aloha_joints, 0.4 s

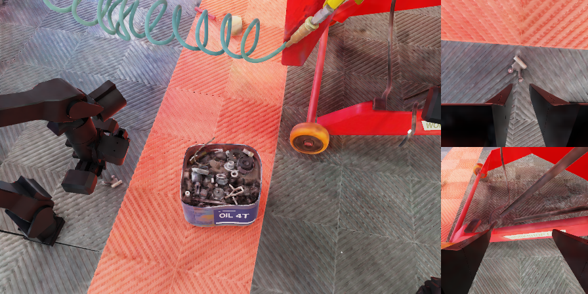R joints 1 68 65 -39 0 1, 347 -394 257, 76 1 -65, 1 -100 -1, 86. L joints -27 70 40 -60 2 58, 148 321 56, -3 -2 -100, -99 -10 3, 22. Camera -200 -50 790, 54 13 -83, 24 -97 0
[-0.468, 1.227, 0.696, -1.056, 0.029, 1.009, 0.26, 0.021, 1.179, 1.137, -0.674, 0.001, 0.010, 1.00]

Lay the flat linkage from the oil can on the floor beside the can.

[-0.468, 1.211, 0.737, -1.110, 0.029, 1.009, 0.26, 0.021, 1.179, 1.137, -0.674, 0.001, 0.010, 1.00]
